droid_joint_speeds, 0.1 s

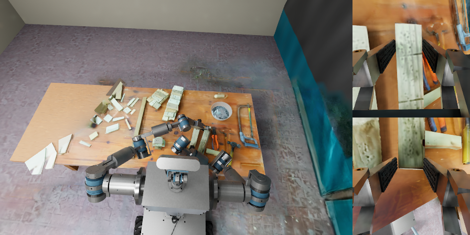R joints 141 -108 -142 -86 -1 143 58, 314 -149 63, 24 -47 -85, -29 -87 40, 44. L joints -136 -114 157 -52 -38 54 -52, 524 -217 64, 19 -59 -79, -28 -80 53, 46. Camera -159 -1 1385, 51 2 -86, 6 -100 1

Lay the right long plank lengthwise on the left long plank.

[-0.03, 0.01, -0.01, -0.03, 0.00, 0.02, 0.02, 1.00, 0.08, -0.07, -0.12, 0.02, 0.12, 0.05, 0.06, 1.00]
